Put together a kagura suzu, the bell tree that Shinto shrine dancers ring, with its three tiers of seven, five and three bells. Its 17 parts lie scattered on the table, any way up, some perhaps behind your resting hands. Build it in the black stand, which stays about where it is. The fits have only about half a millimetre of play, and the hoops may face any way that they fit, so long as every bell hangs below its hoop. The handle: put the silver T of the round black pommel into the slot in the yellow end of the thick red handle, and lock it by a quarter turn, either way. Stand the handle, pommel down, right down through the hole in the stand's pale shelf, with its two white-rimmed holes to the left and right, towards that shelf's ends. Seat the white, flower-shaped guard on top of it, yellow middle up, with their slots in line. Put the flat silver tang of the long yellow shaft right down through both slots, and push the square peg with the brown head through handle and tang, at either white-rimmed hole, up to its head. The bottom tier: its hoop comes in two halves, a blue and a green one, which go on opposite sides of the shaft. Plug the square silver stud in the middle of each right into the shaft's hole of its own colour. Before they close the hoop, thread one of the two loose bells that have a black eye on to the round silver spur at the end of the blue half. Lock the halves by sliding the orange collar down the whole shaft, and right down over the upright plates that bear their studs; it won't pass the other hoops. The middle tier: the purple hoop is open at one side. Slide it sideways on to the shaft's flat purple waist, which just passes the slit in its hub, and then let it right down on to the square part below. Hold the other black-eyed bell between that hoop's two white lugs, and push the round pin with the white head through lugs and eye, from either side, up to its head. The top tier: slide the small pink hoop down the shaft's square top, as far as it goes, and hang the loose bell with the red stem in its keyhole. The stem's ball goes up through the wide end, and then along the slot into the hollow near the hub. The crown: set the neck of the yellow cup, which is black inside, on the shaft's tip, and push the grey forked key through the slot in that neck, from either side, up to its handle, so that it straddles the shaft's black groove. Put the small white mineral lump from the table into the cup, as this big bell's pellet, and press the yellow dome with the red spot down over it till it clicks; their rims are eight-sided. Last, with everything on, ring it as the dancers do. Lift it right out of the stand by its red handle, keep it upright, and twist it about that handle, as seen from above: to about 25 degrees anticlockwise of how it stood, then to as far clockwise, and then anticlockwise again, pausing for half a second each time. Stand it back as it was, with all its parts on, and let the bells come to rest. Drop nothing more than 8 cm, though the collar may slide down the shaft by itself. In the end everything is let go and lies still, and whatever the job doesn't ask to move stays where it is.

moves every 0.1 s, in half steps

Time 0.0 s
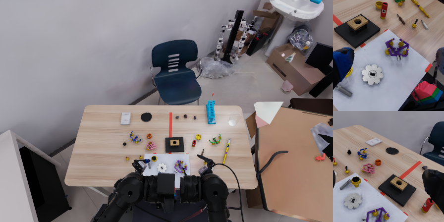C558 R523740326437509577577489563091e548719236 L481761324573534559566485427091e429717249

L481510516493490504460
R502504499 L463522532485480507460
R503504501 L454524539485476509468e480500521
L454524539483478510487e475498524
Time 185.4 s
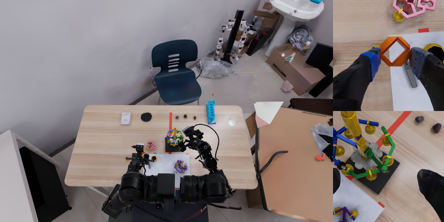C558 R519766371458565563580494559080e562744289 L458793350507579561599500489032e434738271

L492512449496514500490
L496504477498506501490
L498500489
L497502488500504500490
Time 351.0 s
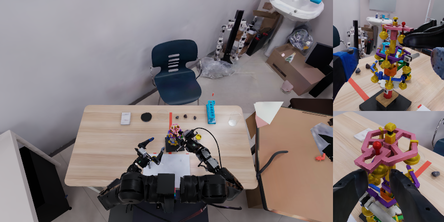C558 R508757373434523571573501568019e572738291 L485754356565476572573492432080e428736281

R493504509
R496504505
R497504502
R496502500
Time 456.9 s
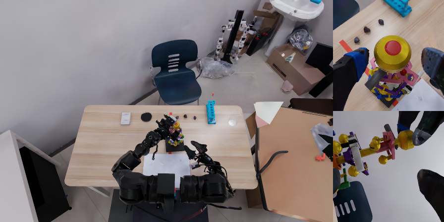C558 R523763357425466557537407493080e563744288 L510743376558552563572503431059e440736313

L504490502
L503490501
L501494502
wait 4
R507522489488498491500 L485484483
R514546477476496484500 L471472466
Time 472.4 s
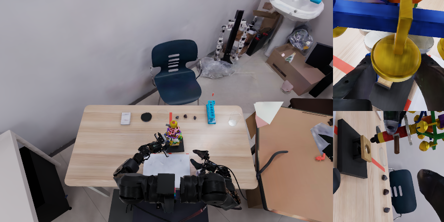C558 R531784347419509558510405530080e567742279 L505785371583533545547502412022e442740307

L493498511497520499490
L495496510499512498490
L496496509
L496496509e498490513
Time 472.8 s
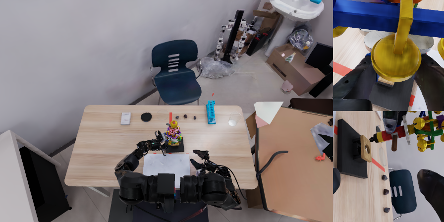C558 R531784347419509558510405530080e567742279 L505786371587534537538503408022e443738311

L496494509497496495490
L493492511
L491492512498494497490
L495494510
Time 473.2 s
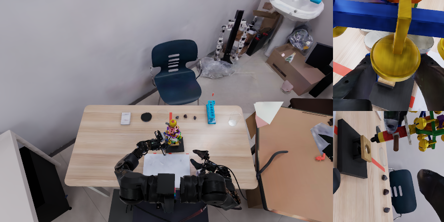C558 R531784347419509558510405530080e567742279 L504785372587533538539501408022e443737312

L498498504
hold
hold
hold
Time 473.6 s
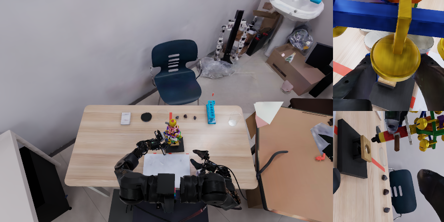C558 R531784347419509558510405530080e567742279 L504785372587533538540501408022e442737312

hold
L500500500500494500490
L497502499500488500490
L500502496499478498490
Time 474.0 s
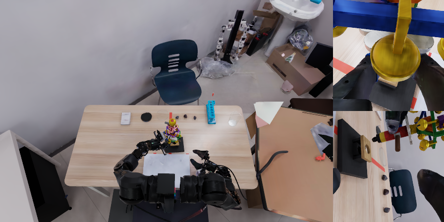C558 R531784347419509558510405530080e567742279 L504785373584533543546501411022e442738310

L501502495499470498490
L505500492499466498490
L506498494499464498490
L506498494499462498490
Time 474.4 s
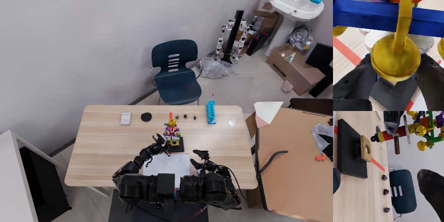C558 R531784347419509558510405530080e567742279 L503785373570534563567500426022e441741302

L510496494501462497490
L512494493502464499490
L509496492502464499490
L506496494503462501490
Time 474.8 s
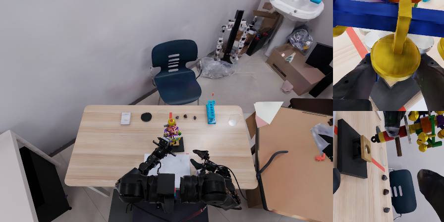C558 R531784347419509558510405530080e567742279 L504785374549533581586499448022e445745295

L508496493501464502490
L508496493501468502490
L505496497503468501490
L505496497504476502490
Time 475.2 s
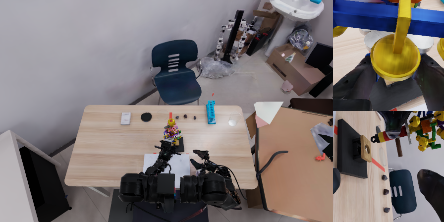C558 R531784347419509558510405530080e567742279 L504785373528534590596498471022e452748292

L506498494502486503490
L502498496503494505490
L502498496
L502498496
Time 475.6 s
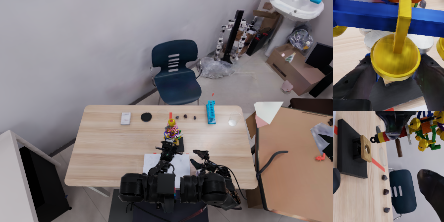C558 R531784347419509558510405530080e567742279 L504785373523534591597499476022e455748291

L503496498
L503496498
L503496498
L503498498
L503498498
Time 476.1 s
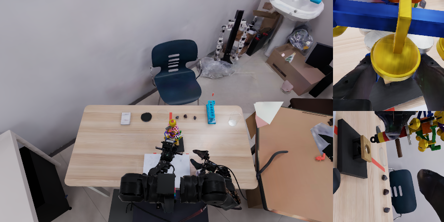C558 R531784347419509558510405530080e567742279 L504785373523533591597501475022e455748291

hold
hold
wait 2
L501496502502504499490
L502496503502508499490
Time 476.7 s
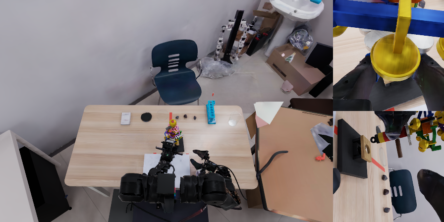C558 R531784347419509558510405530080e567742279 L505785373524533591596501474022e454748291

L503496505502512499490
L501494506502510499490
L507492508502520499490
L511494507502530499490
